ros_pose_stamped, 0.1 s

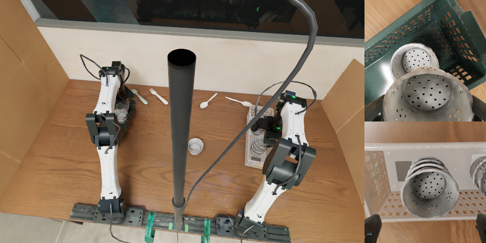R 362 -361 159, 2 -1 -100, 99 -13 2, 92. L 497 346 139, 14 15 -98, 73 -68 0, 74. Camera -112 -8 930, 56 4 -83, 9 -100 2
right_pose: {position: {x: 0.3622, y: -0.3605, z: 0.1586}, orientation: {x: 0.752, y: 0.659, z: 0.005, w: 0.009}}
right_gripper: {position: 0.0923}
left_pose: {position: {x: 0.4968, y: 0.3458, z: 0.1395}, orientation: {x: -0.911, y: -0.398, z: -0.096, w: 0.042}}
left_gripper: {position: 0.0742}

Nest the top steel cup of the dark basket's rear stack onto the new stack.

right_pose: {position: {x: 0.3622, y: -0.3605, z: 0.1587}, orientation: {x: 0.752, y: 0.659, z: 0.006, w: 0.009}}
right_gripper: {position: 0.0924}
left_pose: {position: {x: 0.4971, y: 0.2445, z: 0.1592}, orientation: {x: -0.960, y: -0.257, z: -0.106, w: 0.026}}
left_gripper: {position: 0.0698}
